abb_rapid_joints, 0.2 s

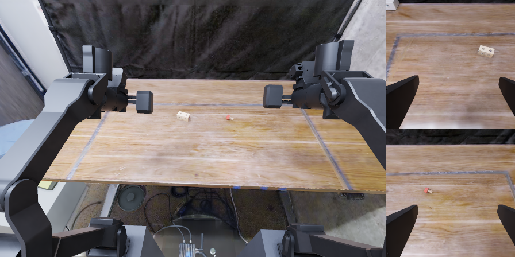R joints 1 68 75 -44 1 1, 352 -247 296, 80 0 -60, -1 -100 0, 86. L joints -1 69 73 -45 1 0, 346 239 270, 75 -3 -67, -3 -100 0, 86. Camera -105 23 626, 70 2 -72, 3 -100 0
T_ROB_R: MoveAbsJ [0.7,68.5,75.1,-43.6,0.5,0.8], vmax, fine, tool0;
T_ROB_R: g_MoveTo 86.0;
T_ROB_L: MoveAbsJ [-1.1,69.1,72.7,-45.2,0.8,0.1], vmax, fine, tool0;
T_ROB_L: g_MoveTo 86.0;

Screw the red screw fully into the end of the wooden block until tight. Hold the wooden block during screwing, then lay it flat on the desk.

T_ROB_L: MoveAbsJ [-1.2,69.4,72.9,-45.2,0.7,0.4], vmax, fine, tool0;
